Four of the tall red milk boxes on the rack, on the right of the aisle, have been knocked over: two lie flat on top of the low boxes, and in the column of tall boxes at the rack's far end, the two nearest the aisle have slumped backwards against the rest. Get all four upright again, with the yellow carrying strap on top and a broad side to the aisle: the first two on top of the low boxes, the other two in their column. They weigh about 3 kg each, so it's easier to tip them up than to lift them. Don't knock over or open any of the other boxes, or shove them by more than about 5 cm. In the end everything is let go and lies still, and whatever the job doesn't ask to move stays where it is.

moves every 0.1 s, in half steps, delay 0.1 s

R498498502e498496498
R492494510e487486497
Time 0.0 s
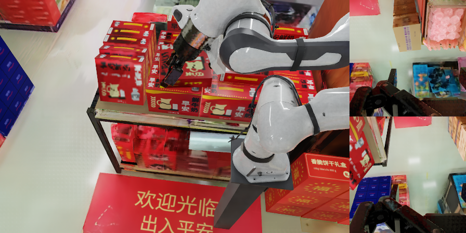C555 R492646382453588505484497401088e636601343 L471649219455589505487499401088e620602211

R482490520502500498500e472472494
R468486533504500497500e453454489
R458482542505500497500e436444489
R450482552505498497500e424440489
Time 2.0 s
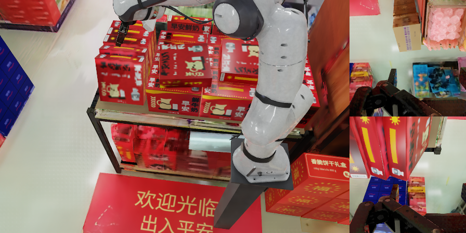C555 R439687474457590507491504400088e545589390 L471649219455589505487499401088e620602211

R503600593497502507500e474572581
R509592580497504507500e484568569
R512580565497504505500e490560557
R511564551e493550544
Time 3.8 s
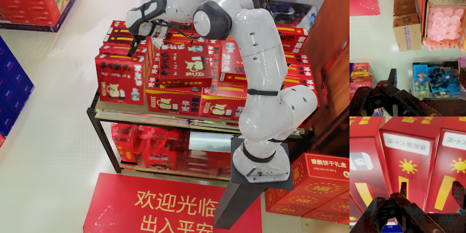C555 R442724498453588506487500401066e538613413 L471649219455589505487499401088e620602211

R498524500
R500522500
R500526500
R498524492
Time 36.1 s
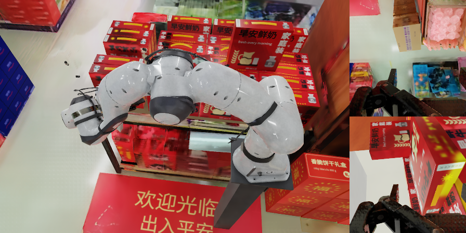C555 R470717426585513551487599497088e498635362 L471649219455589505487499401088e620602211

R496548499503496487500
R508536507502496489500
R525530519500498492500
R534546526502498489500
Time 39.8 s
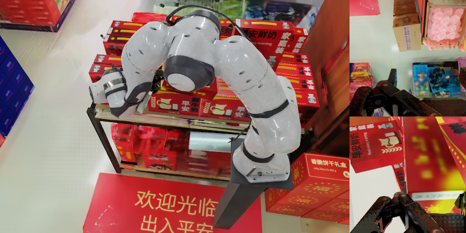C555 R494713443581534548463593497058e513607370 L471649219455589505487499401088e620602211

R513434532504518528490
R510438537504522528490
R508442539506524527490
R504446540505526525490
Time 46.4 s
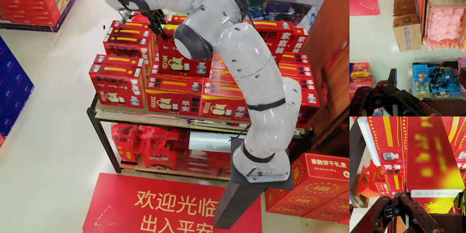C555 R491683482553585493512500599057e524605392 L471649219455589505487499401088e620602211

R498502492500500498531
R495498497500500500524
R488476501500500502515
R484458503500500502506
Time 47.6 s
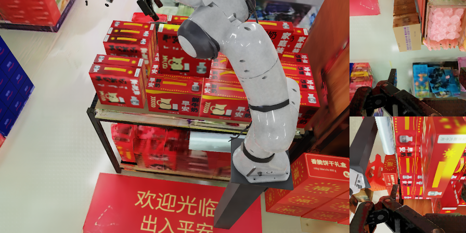C555 R486651469552585493512501599088e526600387 L471649219455589505487499401088e620602211

R502510510
R500502508
R498492502
R500494502
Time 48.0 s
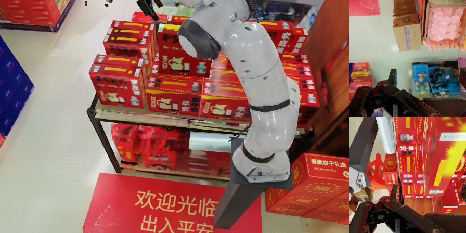C555 R486651469553585493512501599088e527599387 L471649219455589505487499401088e620602211

hold
hold
hold
hold
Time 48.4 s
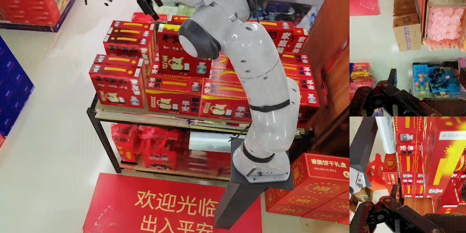C555 R486650469553585493512501599088e527599387 L471649219455589505487499401088e620602211

hold
hold
hold
hold
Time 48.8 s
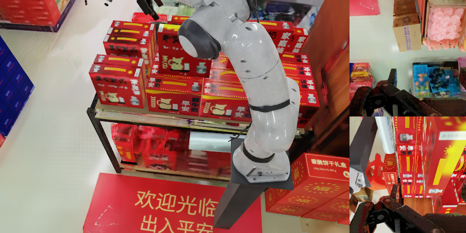C555 R486651469553585493512501599088e527599387 L471649219455589505487499401088e620602211

hold
hold
hold
hold
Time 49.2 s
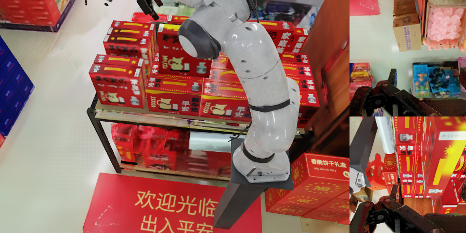C555 R486650469553585493512501599088e527599387 L471649219455589505487499401088e620602211

hold
hold
hold
hold
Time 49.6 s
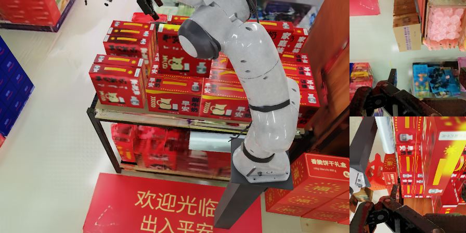C555 R486650469553585493512501599088e527599387 L471649219455589505487499401088e620602211

done
